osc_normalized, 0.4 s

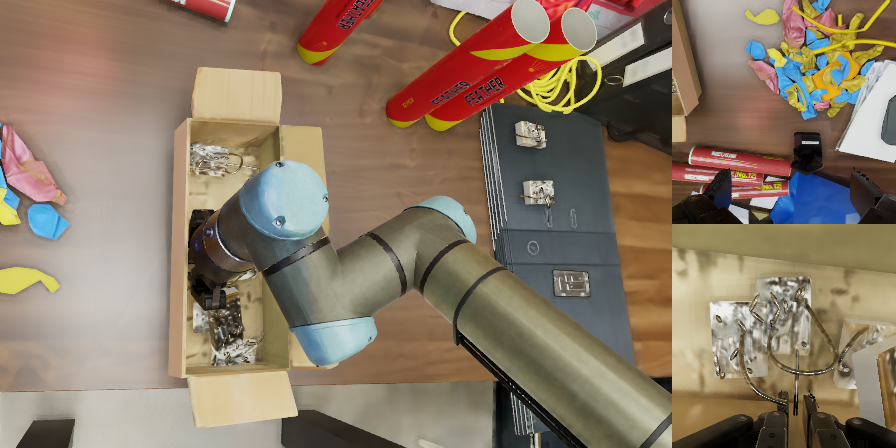R 346 116 45, -15 14 -98, -98 -15 13, 13. L 376 372 437, 48 2 -87, -3 100 0, 88. Camera 275 228 849, 18 -37 -91, 2 -93 38

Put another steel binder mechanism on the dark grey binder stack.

[0.000, -0.001, 0.003, 0.000, 0.000, 0.000, 1.00, 0.000, 0.000, 0.000, 0.000, 0.000, 0.000, -1.00]
